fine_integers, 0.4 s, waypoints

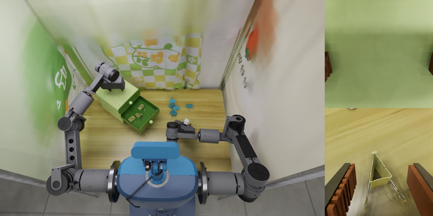R 404 -166 52, 62 -36 -69, -47 -88 4, 35. L 547 279 236, 21 0 -98, 1 -100 1, 68. Camera -116 -37 1232, 47 3 -88, 2 -100 -2
40375,-16641,5177,26258,-6393,11025,3535,54725,27931,23553,31183,134,3305,6800

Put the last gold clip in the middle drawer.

40678,-16757,3951,26261,-6338,10962,0,54714,27928,23552,31184,135,3306,6800
